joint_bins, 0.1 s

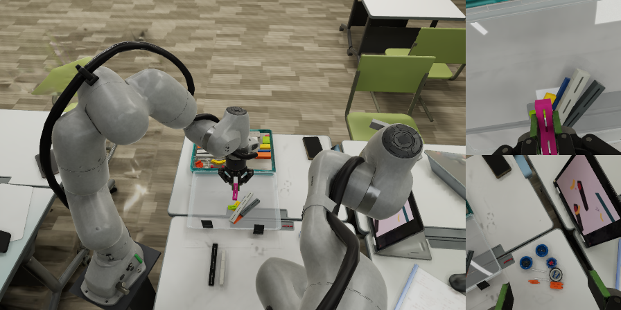R joints -2 -64 -8 -161 -3 126 -5, 345 -353 395, 47 3 -88, 1 -100 -2, 87. L joints -37 10 5 -137 -12 142 -39, 397 44 88, -14 -5 -99, 33 -94 0, 17. Camera -315 -249 1109, 62 27 -74, 39 -92 0

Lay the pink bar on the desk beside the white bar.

128 128 128 128 128 128 128 255 126 126 127 125 128 130 125 0
